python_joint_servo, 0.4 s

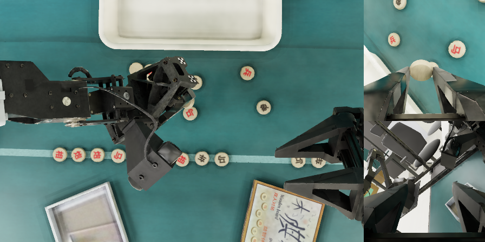R joints 5 -32 67 -1 -35 46, -28 -122 270, -8 100 0, 71 6 -71, 45. L joints 8 8 32 -1 10 64, 62 7 91, 8 -62 -78, -54 63 -56, 22. Camera -10 2 863, 5 1 -100, 2 -100 -1
right.servo_j([0.089, -0.563, 1.176, -0.016, -0.612, 0.807])
right.gripper.move(0.045)
left.servo_j([0.136, 0.147, 0.563, -0.023, 0.182, 1.125])
left.gripper.move(0.022)

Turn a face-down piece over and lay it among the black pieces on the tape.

right.servo_j([0.129, 0.041, 1.155, 0.092, -1.186, 0.758])
left.servo_j([0.004, 0.126, 0.861, -0.019, -0.642, 0.933])
left.gripper.move(0.011)
